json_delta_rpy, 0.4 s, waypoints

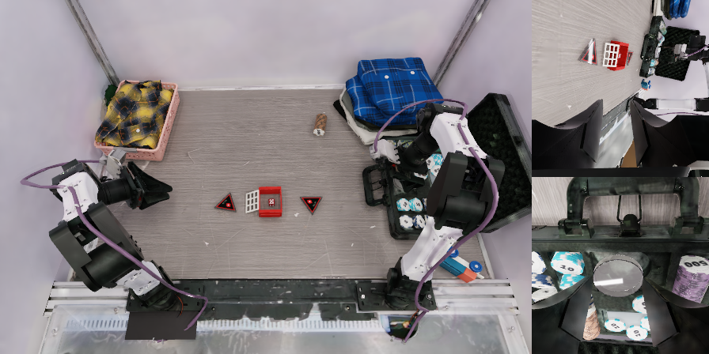R 313 -367 82, -7 27 -96, 99 -7 -9, 56. L 244 304 159, 53 -71 -46, 18 -44 88, 33. Camera -179 21 955, 50 2 -87, 0 -100 -2

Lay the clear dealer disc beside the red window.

{"right": {"position": {"x": 2.6, "y": -1.0, "z": 0.2}, "rotation": {"roll": -0.2, "pitch": -0.9, "yaw": 0.8}, "grip": 0.50}, "left": {"position": {"x": 0.0, "y": 0.3, "z": 0.1}, "rotation": {"roll": 0.2, "pitch": -0.2, "yaw": 0.5}, "grip": 0.38}}
